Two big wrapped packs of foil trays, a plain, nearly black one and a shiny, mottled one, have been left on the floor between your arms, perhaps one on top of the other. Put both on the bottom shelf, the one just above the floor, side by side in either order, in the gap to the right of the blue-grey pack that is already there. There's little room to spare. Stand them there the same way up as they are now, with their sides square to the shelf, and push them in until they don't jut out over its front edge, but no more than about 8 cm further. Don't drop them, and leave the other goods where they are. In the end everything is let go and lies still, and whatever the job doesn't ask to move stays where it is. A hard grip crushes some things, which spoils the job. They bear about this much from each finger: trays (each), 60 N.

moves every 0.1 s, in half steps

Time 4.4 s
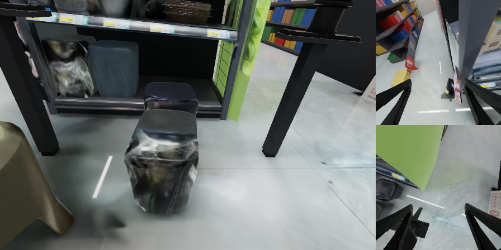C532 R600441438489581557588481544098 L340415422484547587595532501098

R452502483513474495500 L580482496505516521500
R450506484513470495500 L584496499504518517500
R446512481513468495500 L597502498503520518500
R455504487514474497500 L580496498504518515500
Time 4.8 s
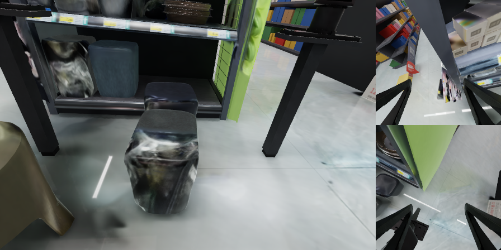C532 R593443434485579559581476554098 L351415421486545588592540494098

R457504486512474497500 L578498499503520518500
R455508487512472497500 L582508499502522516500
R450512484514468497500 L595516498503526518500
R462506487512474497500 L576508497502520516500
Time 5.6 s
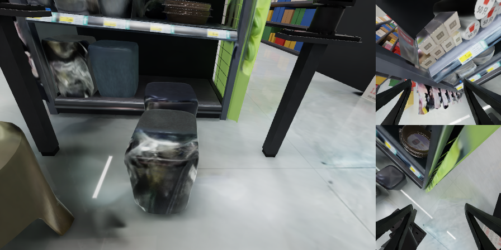C532 R581449428471576558562468572098 L377420420502543590580554472098

R450518484512462497500 L583532485502532522500
R460516488511468495500 L563526488501528520500
R459518486511466495500 L563528488501530520500
R457524486511462493500 L566536485504534522500
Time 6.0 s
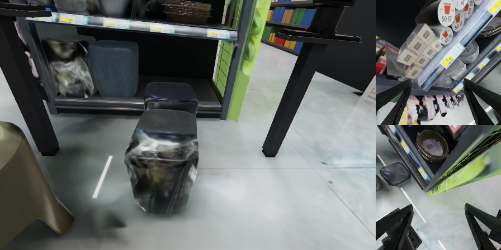C532 R574453426461574555545464581098 L389426419516543589567561458098

R470518489509472496500 L548528486502524516500
R469520491509470494500 L545530484502526516500
R461522493513464493500 L548534488503532518500
R450530490513456493500 L560546485505542521500
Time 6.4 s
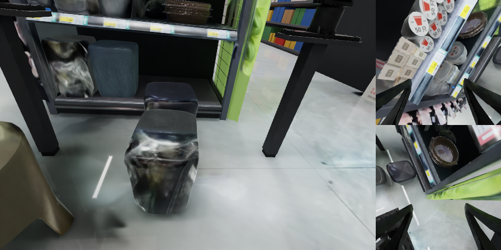C532 R567457424453573549528460587098 L399432417530544584553566447098

R448534491513456493500 L558548483506542523500
R446536491512458491500 L554552486505540521500
R444538492512458491500 L551554489505540521500
R445540494512458491500 L547560490504538522500
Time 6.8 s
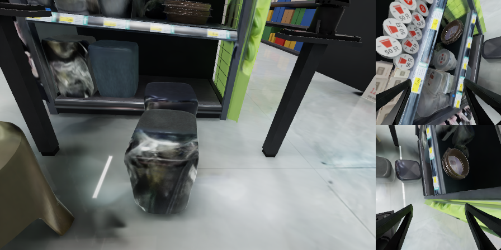C532 R557463422443572540503454589098 L409441415549546574529572437098

R443542494512460491500 L546562494504536522500
R438548493514458488500 L547564498506536523500
R438550491514458488500 L548564500506534523500
R459538494510472489500 L527546501504522517500
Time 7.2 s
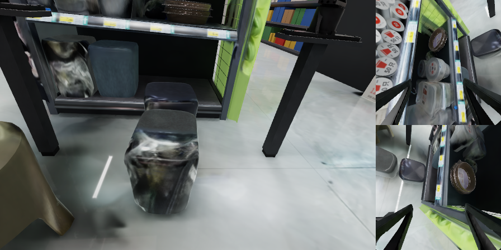C532 R547471421438573530481449584098 L419451415561551561505574433098

R461538493510474491500 L528546503506520517500
R453538494515470492500 L539550507506524517500
R457538493513472493500 L538552503504524517500
R460546490512474491500 L536558505503522518500
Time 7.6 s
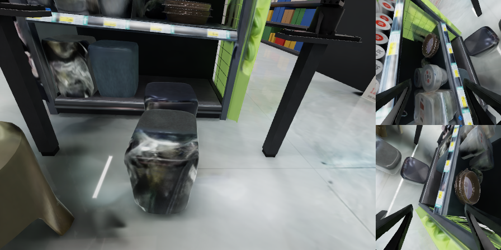C532 R539477420436573524467446577098 L426459415566554553490576436098

R458546490516472492500 L543558506507524519500
R460546490515472492500 L544558503504524517500
R464548489516472490500 L543562499505524519500
R462548489516472492500 L546562501509524518500
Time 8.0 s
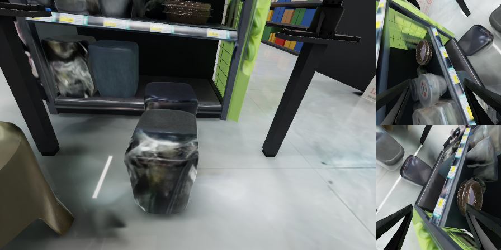C532 R532485418435574520455442568098 L435468415569558543473576440098

R462552487518472491500 L551566497509526518500
R477536491513480493500 L531548498506516515500
R483536490513480493500 L528548497506514515500
R475534490515478496500 L536552497510516514500
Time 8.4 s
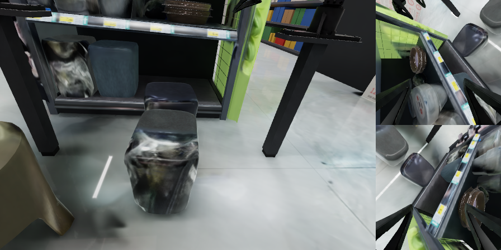C532 R527492417436575517445440558098 L442477415569562536461575446098

R469548485517474494500 L546562492510522514500
R480540487515478492500 L529556493506516515500
R484540487515478494500 L527556491506516515500
R478540487517476496500 L535554491511518512500
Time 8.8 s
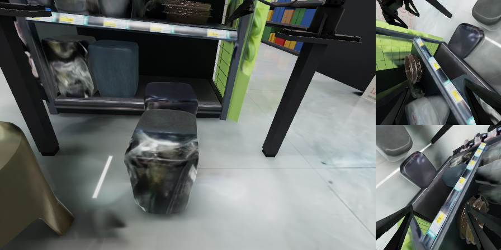C532 R523499415436575514438438548098 L449487413568566530450573453098

R477550481517474494500 L540568486510520516500
R486540485515480492500 L523556486506514515500
R488540485515480494500 L523554486508514515500
R481540484517476496500 L530556486511518512500
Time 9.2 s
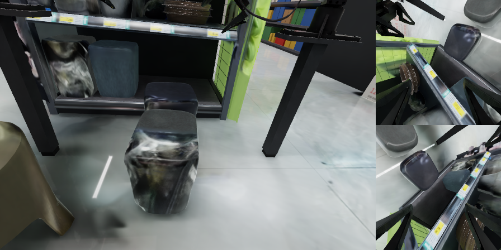C532 R519506412436576512432436536098 L456497411567570526441571461098

R482550480517474494500 L534572479510522514500
R490540484515478494500 L518560481508516515500
R489538482515478494500 L517558479510516514500
R484538479517476496500 L523558478513518511500
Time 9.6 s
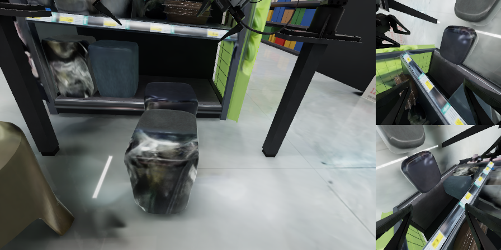C532 R517513409436576510427436524098 L461507407566572521433569471098

R483544475517474496500 L524570473512520514500
R491538482515480494500 L513558478508516515500
R492532484513482495500 L510548483509514510500
R490526484514482497500 L515536486510512506500
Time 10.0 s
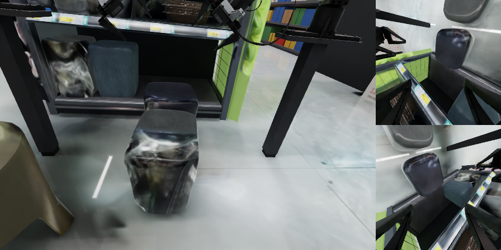C532 R515519406437577508424436512098 L464517403563575518427566480098

R490524484512484497500 L513536484508512506500
R490520486510486499500 L509532485508510508500
R489514490508488500500 L510522491507508504500
R492512492508490498500 L511516495507506502500
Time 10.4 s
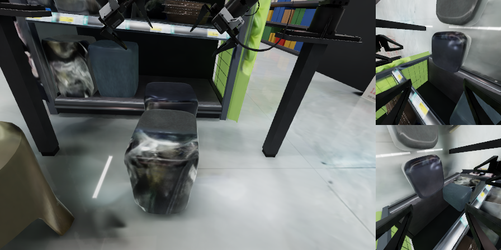C532 R514523404437578507422437505098 L465522400561578516424563486098

R492510492508490500500 L512512497506506500500
R488506493509492502500 L514510497506506500500
R488508495506492500500 L514510497506506500500
R490508494506492500500 L514510497506506500500
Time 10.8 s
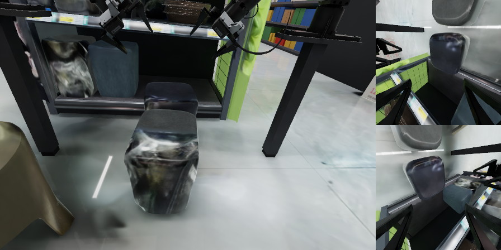C532 R514525403438578506422438501098 L465525399560578515422562489098

R489504497506494500500 L515504500506504500500
R487498497505494503500 L513498503
R487496499505496503500 L516492506
R488496501 L516490506
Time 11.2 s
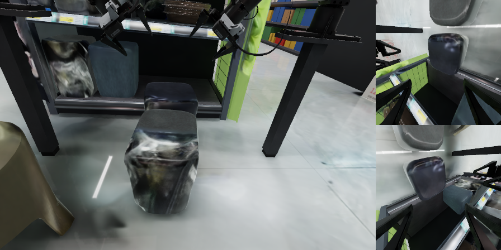C532 R514526402438578506421438499098 L465527398560579515421561490098

R488496501 L516490506
R487496499 L516490506
R490496501 L514492507
R490494501 L509494504
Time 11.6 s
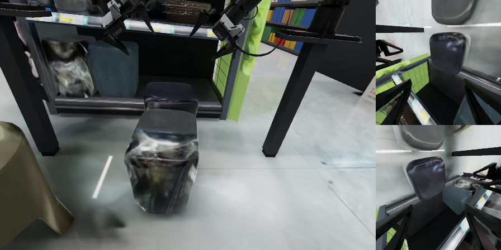C532 R513526402438578506422438498098 L467526399561578516422562491098

R490494502 L505498503
R490494502
R492496502
hold
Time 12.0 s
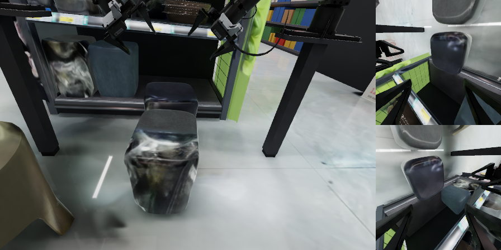C532 R512525402437577506422437497098 L467525399561578516422563492098

hold
hold
R498524517499508502500 L499524513499488496500
R498550533497514505500 L498550525499476494500
R508554531496514499500 L489552523496474499500
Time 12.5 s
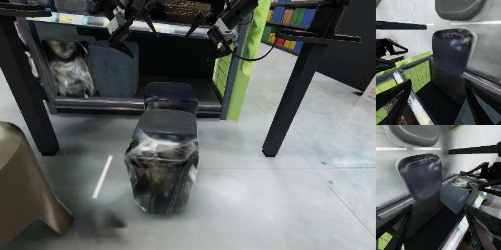C532 R510529404435575508424434498098 L469530401562576520425565489098

R516560539493518498500 L480560526492468500500
R503558545493520506500 L491556535496464493500
R509560541492518502500 L488558532495466495500
R515568535489518499500 L482564534493464498500
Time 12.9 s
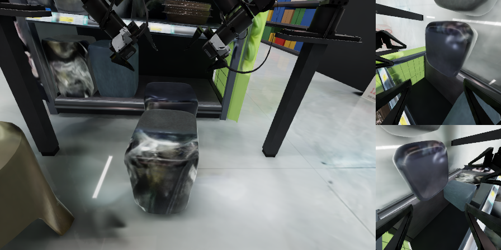C532 R510539411434574514426433504098 L468540404561574527428567479098

R507566535490518502500 L489564538494464493500
R506562531488516503500 L489560536495466495500
R513568526488516501500 L483566531495468497500
R508572525489514505500 L488566532497468495500
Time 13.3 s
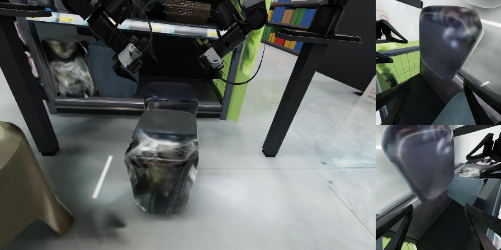C532 R509549416432571518429430510098 L469550408560573534434569470098

R509568520490512502500 L487562528497472495500
R514574515489510499500 L483566523495476497500
R509570510490510501500 L488566519497480497500
R508566508490508501500 L488564518497484497500
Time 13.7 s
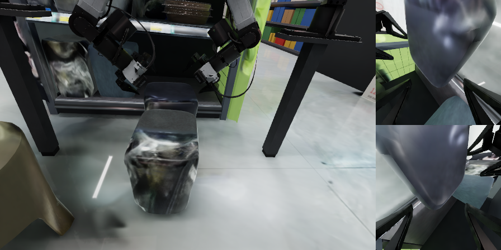C532 R509562419432571520430430513098 L469562411558572539438569464098

R511558501490506501500 L491556513498486499500
R506546499492506500500 L494544510498490499500
R505534497492504500500 L496528507498490499500
R498522492492504500500 L503516503498492499500
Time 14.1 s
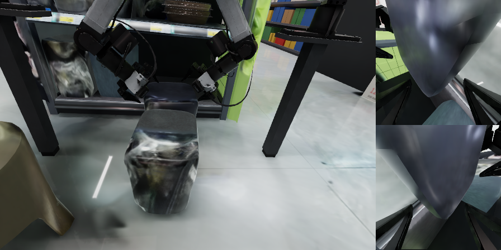C532 R508569419433571520430430515098 L469570412557572540439570462098

R493514489494504500500 L506510500498494499500
R495510489494504500500 L506508500498494499500
R500510485493504498500 L501506498
R503510489493504496500 L501504496497496503500
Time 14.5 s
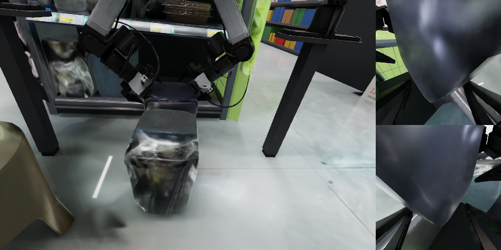C532 R505569419431570519432428515098 L472571412557571541440570462098

R501508489495504495500 L503500497
R498504490495504495500 L510494499
R496500491495506497500 L517488502499494496500
R497496495496506499500 L516484504499494494500
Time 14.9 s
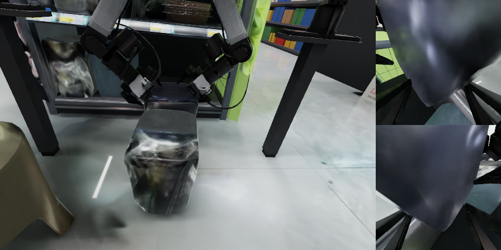C532 R504571417433571519430430516098 L472572411555573540438568461098

R496492499496506501500 L514482505500494494500
R498492500 L510482506500494494500
R498492500 L510484506501496496500
R498492500 L510484506499496496500
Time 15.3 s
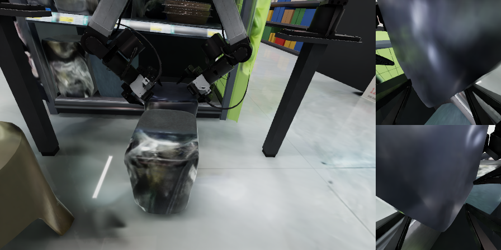C532 R504571417433572519430430517098 L472572411555573540438568461098

R498492500 L510484506499496496500
R496492501 L512482505500496494500
R496490501 L510482506500498494500
R496492501 L505488503
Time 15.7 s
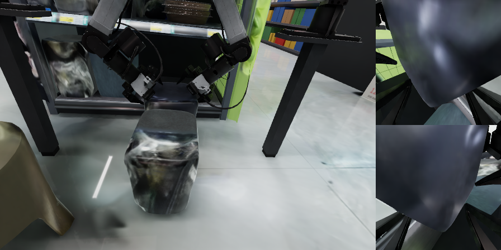C532 R504571417433572519430431519098 L473571412555573541439569460098

R496492501 L504492501
R496492501 L507492502
R496492501 L505492503
R496494501 L507492502
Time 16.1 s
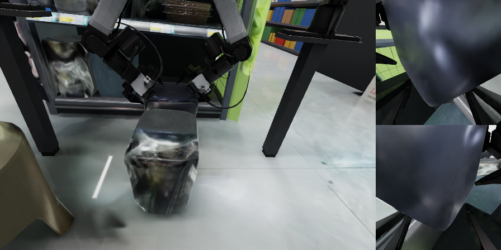C532 R504570417434572520430431519098 L473571412555573541440569460098

R496496501 L507494502
R496498501 L504496501
R496498499
hold
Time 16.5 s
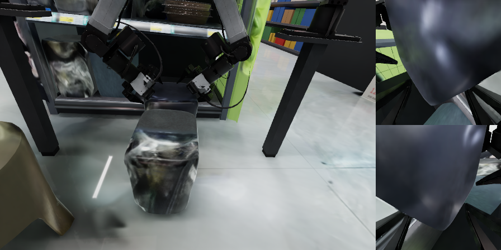C532 R504570417434572520430431519098 L473571412555572541440569460098

R494494500 L506496500
R488492503501500504500 L513492501501500496500
R486492503 L513492503
R486492502 L513492503
R486492502 L513492503
R486492502 L513492503
R486492502 L513492503
R486492502 L513492503
R486492503 L513492503
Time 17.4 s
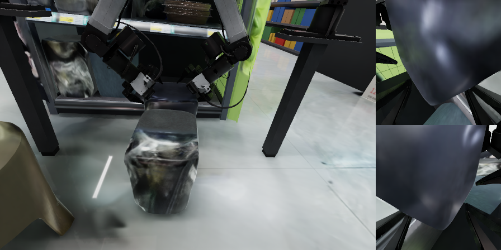C532 R504570417434572520430431519098 L473571412555572541440569460098

R486492503 L513492503
R486492502 L511492503
R486492502500498506500 L513492503
R486492502500498506500 L511494501
R488494501 L511494501
R488490501 L511490501
R487488499 L511488501
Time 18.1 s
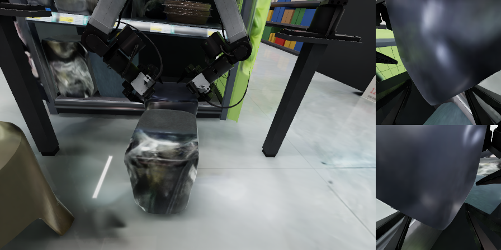C532 R505570417434572520430431519098 L473570412555572541440569460098

R487474499 L511474503
R485460500 L513462503
R487440497499500504500 L515442502
R488430495499502504500 L519428503500502494500
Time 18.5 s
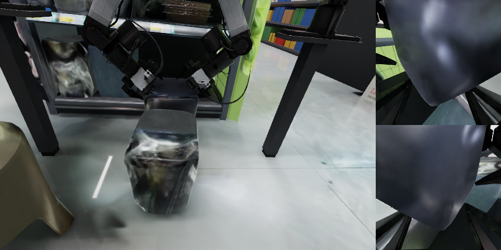C532 R504565418434572521430431519098 L473565412554573542439568459098

R490422492499504504500 L519420503500504494500
R491420490499506504500 L521418503502504493500
R493420489498506507500 L519416503502504491500
R495420489498508509500 L517416504502504491500
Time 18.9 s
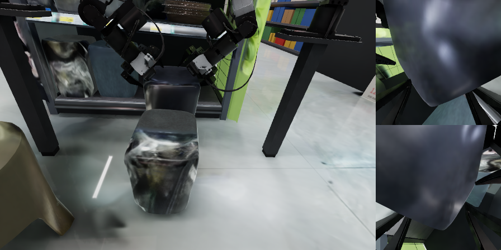C532 R505553417436573524430431521098 L473554412553574542439568459098

R502428491498510509495 L513424503504500491495
R511436493498514509495 L509432504505496488495
R507458494498510509500 L509458502504496491500
R499478494498506507500 L510478498500498494500
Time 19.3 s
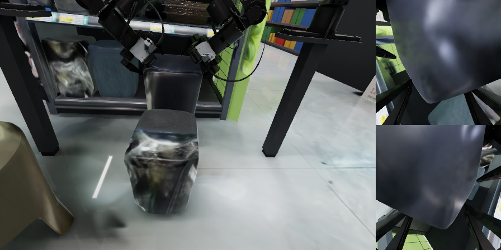C532 R507544417436571529433430524095 L474544414554571545441570460095

R497492495497502505500 L509492496
R495494495 L509496494497502495500
R495494495 L509496494497502495500
R495494495 L509496494497502495500
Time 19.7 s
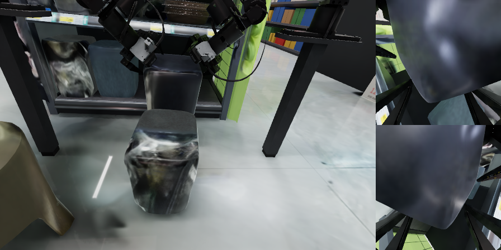C532 R507544417436571529434430525095 L473544414554571546441570460095

R495494495 L509496494499502494500
R495494495 L509496494499504494500
R495496497 L507498494
R493494498 L507500496
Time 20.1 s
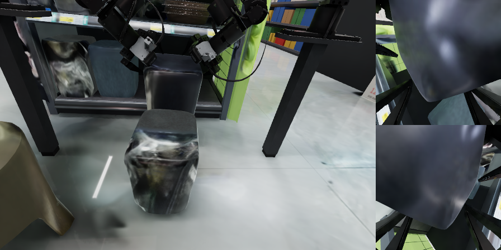C532 R507544417436571529434430525095 L474544414555570546442571460095

R493494498 L507500494
R493494498 L507500494
R493494498 L507500494
R491494498 L505502495
R491494498 L505502497
R491494498 L505502495
R491494498 L505502495
R491494498 L505502497
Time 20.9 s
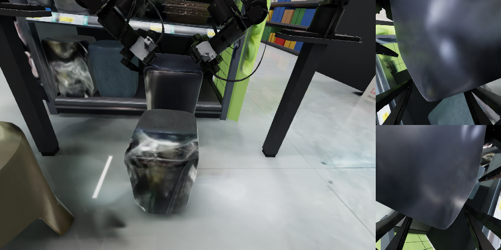C532 R507544417436571529434430525095 L474543414555570546443571460095

R490498517499502504485 L508506515498502499485
R488502534501506506485 L511510534500502498485
R483504556502510508492 L516512556500500494491
R478508568502512508500 L524514568500500492500
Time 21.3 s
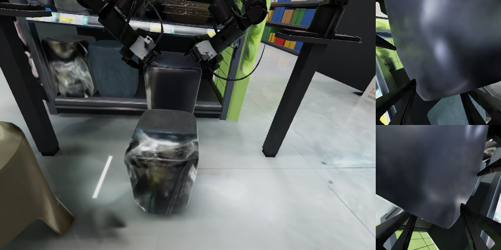C532 R508543421437570533436429529081 L472544419553570548444571458081

R477514578502512508500 L523520575500498494500
R475518581502510508500 L521522573500498494500
R478534576501512506500 L522536562500496494500
R480548567500512506500 L518552553498494492500
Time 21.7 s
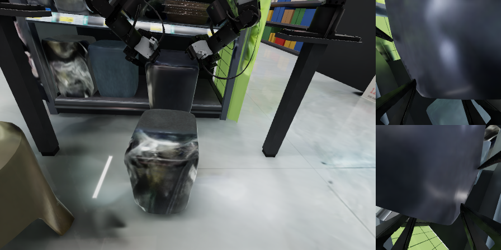C532 R508546435440568542441427534081 L470546433549567555449574455080

R486560559498518507500 L514566546498488492500
R490562558498524509500 L508568546498480490500
R497550561497532511495 L503554551495470489500
R499536562493536512495 L499538552494468485500
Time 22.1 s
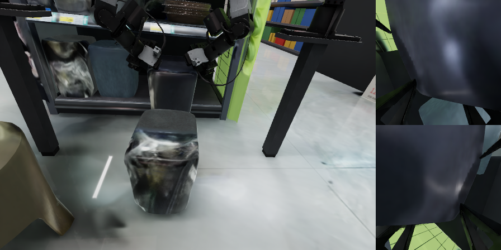C532 R509552445445565552449425541078 L469552441543565562458576450080

R497526546492528510500 L500530539493474487500
R493526539492520510500 L499532537494480491500
R492528527490510509500 L498532532492486494500
R491528521487506507500 L497534528493490496500
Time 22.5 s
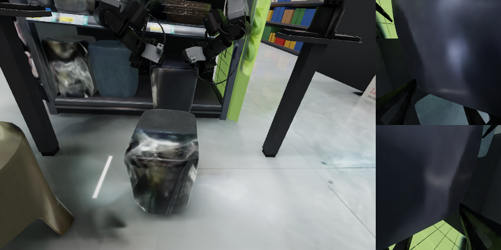C532 R510551453451562561458422547077 L468552448539563567469578445080

R489530513487502507500 L498534523493494498500
R487530505487498505500 L498536515494498500500
R488530503489496505500 L499536511494500500500
R488530501488494503500 L500538506492502502500
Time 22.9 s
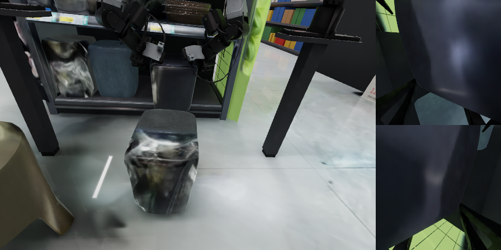C532 R510551457452561563462421548077 L467551453537561570474579445080

R489532499488494503500 L501538506492502502500
R489534499486492503500 L503538503492504500500
R489532497486492503500 L502538501492504500500
R489534490486490502500 L503540495490506502500
